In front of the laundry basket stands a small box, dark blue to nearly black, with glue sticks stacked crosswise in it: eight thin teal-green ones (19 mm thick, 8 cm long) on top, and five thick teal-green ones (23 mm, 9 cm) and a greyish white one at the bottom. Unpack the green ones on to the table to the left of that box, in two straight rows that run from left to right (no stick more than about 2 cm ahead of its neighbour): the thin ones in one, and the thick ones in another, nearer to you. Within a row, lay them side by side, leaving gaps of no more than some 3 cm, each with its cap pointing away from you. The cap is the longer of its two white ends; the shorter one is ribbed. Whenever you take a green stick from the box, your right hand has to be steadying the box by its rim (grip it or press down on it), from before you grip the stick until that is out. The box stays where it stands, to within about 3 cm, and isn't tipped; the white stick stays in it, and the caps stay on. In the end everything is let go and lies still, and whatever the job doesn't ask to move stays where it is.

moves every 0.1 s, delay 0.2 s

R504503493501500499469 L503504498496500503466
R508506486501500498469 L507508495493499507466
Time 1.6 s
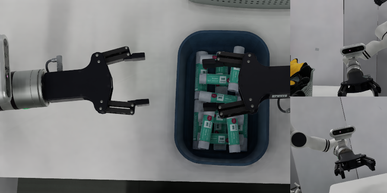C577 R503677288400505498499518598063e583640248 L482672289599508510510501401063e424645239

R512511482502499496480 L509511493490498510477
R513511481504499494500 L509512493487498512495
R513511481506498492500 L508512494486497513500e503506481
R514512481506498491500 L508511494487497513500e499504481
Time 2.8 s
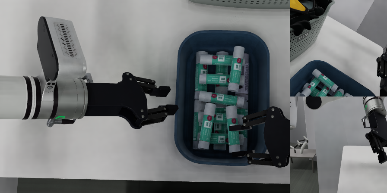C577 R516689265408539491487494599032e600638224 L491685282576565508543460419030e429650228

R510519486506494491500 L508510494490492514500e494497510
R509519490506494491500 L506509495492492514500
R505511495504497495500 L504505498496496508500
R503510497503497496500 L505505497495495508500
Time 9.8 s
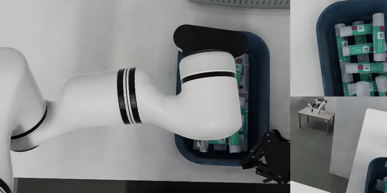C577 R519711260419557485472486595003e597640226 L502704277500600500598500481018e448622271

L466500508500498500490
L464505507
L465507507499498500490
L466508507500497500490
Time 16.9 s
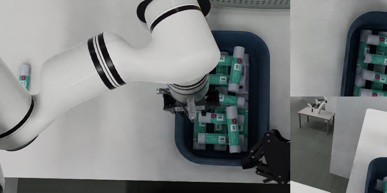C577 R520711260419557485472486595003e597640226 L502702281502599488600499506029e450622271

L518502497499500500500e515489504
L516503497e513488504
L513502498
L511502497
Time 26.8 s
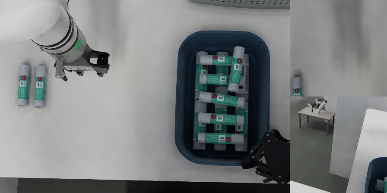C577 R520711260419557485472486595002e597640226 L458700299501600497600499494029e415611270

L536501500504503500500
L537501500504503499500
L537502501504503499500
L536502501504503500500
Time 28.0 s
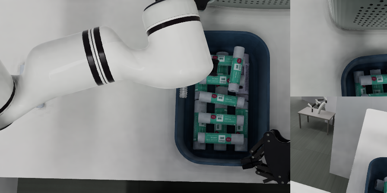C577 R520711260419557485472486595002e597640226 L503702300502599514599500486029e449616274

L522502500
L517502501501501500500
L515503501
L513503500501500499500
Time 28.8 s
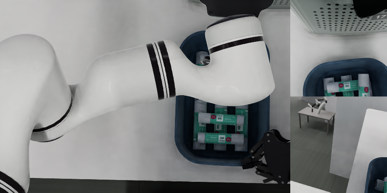C577 R520711260419557485472486595002e597640226 L515704300503598517599500485029e462615273

L504503501
L505504499
L504504500
L503503500500501500500
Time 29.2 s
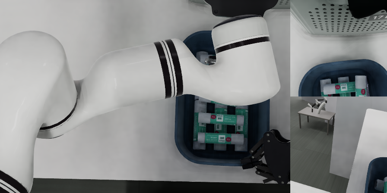C577 R520711260419557485472486595002e597640226 L517705300503598517599500485029e463613273

Le503493502
Le502493502
hold
hold
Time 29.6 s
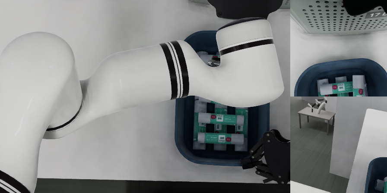C577 R520711260419557485472486595002e597640226 L517706300503598517599500484029e464613272

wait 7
L500511502
L500521505
L500516502
L502510500
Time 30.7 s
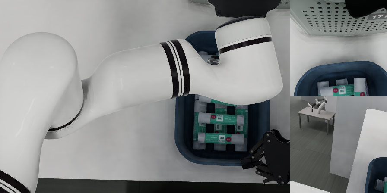C577 R520711260419557485472486595002e597640226 L517710302503598518599500484029e465613272

L502509501
L501506500501500500472
L501502499501500500472e503496501
L501501499500501500483e503495501
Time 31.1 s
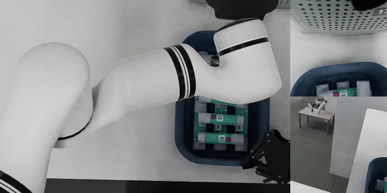C577 R520711260419557485472486595002e597640226 L517713302503598518599500485018e467615271

L501500499499501500483
L501500499500500500483
L501495499
L500491499
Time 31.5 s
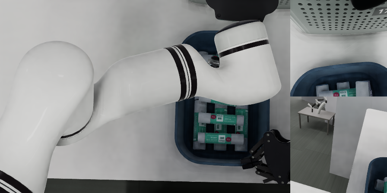C577 R520711260419557485472486595002e597640226 L517713302503598518599500485018e467614271

L499482501
L500475501
L501483502
L500494502
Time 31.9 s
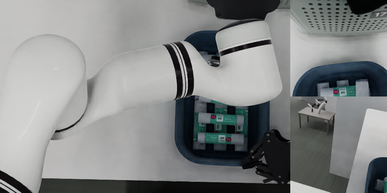C577 R520711260419557485472486595002e597640226 L517707301503598518599500485018e466612272

hold
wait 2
L489494499
L477489498
L465491500
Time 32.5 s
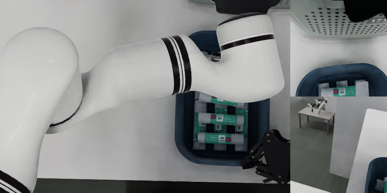C577 R520711260419557485472486595002e597640226 L517705301504598518599499484018e462610274

L463494500500499501490
L462499499500498501490
L463502499500497500490
L463506499
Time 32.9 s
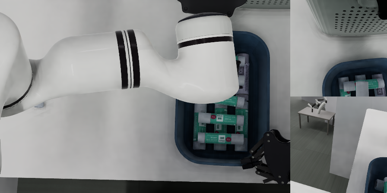C577 R520711260419557485472486595002e597640226 L501702300503598518599500486018e447608277

L463507499500498501490
L465509498500497501490
L465510498e468510491
L465510498500498500490e467511488
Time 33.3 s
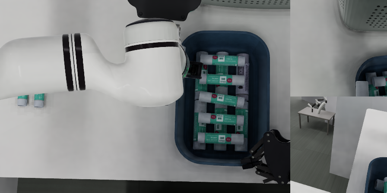C577 R520711260419557485472486595002e597640226 L488704300502598518599500488018e436610277

L464510497
L465509498500498500490
L465510498500497500490
L466510497
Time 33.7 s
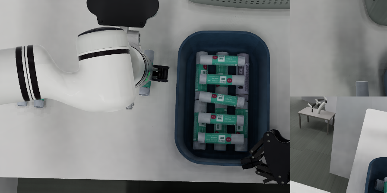C577 R520711260419557485472486595002e597640226 L474708299501598518600500491018e423612273

L465510496499498500490
L465510497
L465510497500498500490e474506479
L465510497500498500490e475507478
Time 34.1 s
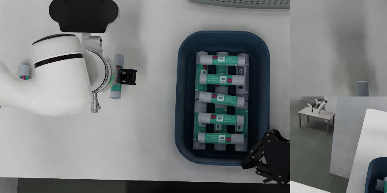C577 R520711260419557485472486595002e597640226 L460712299501598518600500494018e412613267

L465510496500497500490
L465509497500497500490
L467509497
L479507498
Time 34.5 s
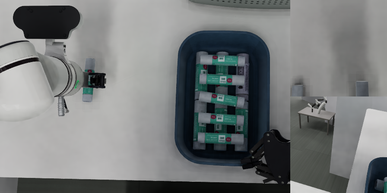C577 R520711260419557485472486595002e597640226 L447716298501598518600500496018e403613260

L483507498500498500490
L484508498
L480508498
L488505499
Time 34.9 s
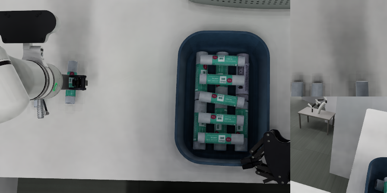C577 R520711260419557485472486595002e597640226 L438719297500598518600500498018e399613256

L492505499e497506492
L492506498e498507492
L492507498
L495505500
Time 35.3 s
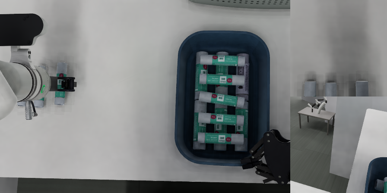C577 R520711260419557485472486595002e597640226 L434721297500598518600500498018e397613253

L497504500
L498505499
L499506498
L500506499
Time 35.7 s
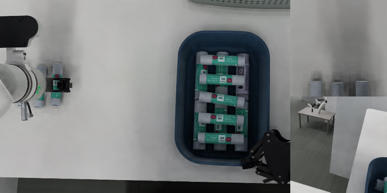C577 R520711260419557485472486595002e597640226 L432722297500598518600500498018e396614251

L500505499
L500503500500500500514
L500502499500500500512
L500501500500500500509
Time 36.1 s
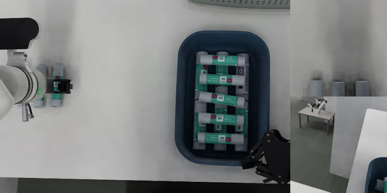C577 R520711260419557485472486595002e597640226 L432724297500598518600500499024e397615251

hold
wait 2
L501485499
L501469499
L516461497500506501500
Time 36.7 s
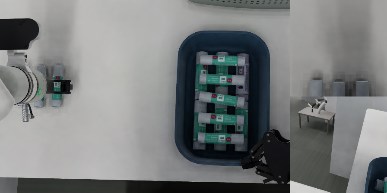C577 R520711260419557485472486595002e597640226 L433720296500598518600500498029e396613252

L530461492499511502500
L536469491498516502500
L529477493498519503500e511496516
L529483491498520502500e513501515
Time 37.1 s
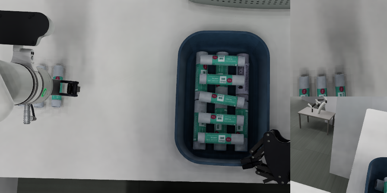C577 R520711260419557485472486595002e597640226 L442708293501599516599502485029e397608256

L532486490498519501500
L533490491498520502500
L534493490498520502500
L535497489498520501500
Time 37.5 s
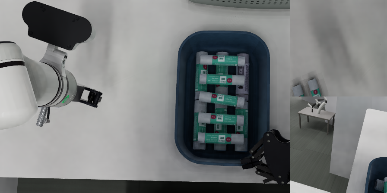C577 R519711260419557485472486595002e597640226 L455702289502599513590504457029e404607263

L534499489498521501500
L534502489498520501500
L534503490498520501500e529512512
L534504489498520501500e529513510
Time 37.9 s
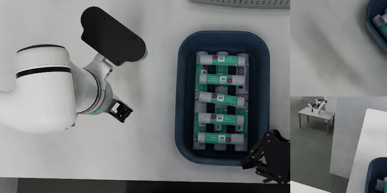C577 R519711260419557485472486595002e597640226 L470702284504600509571504430029e416608271

L534504489499519501500
L534504490499520500500
L534505489499520500500
L535505489499519500500
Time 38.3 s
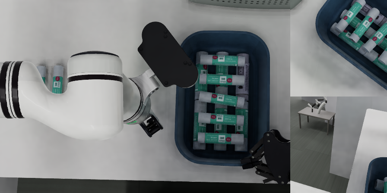C577 R519711260419557485472486595002e597640226 L482703280505600506550503414029e426611274

L535505488498520500500
L533505490498519499500
L528505491499516499500e525508499
L521504493500512500500e519508498
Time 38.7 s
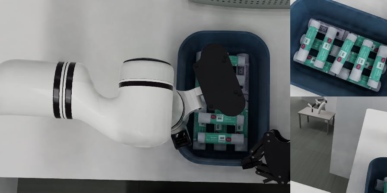C577 R519711260419557485472486595002e597640226 L496706275506600502524501403029e438613276

L517504494500511500500
L514503496499511499500
L512503496499509499500
L510503497500507500500
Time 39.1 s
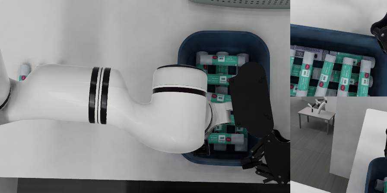C577 R519711260419557485472486595002e597640226 L503707273507600500506500400029e445615275

L506502498500504500500
L504502499
L503504499500502500500
L505504498
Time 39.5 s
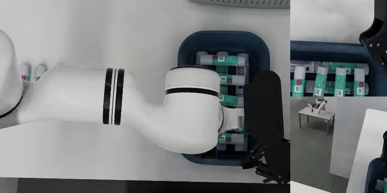C577 R519711260419557485472486595002e597640226 L506709272507600499500499400029e449615275

L504504499
L504504500500502500500
L504504499
L503502499
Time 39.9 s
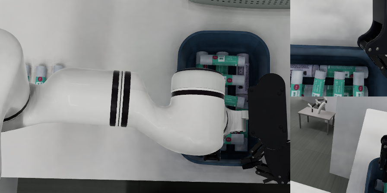C577 R519711260419557485472486595002e597640226 L508710271507600499498499400029e450615275

Le501495502
Le500494503
hold
hold
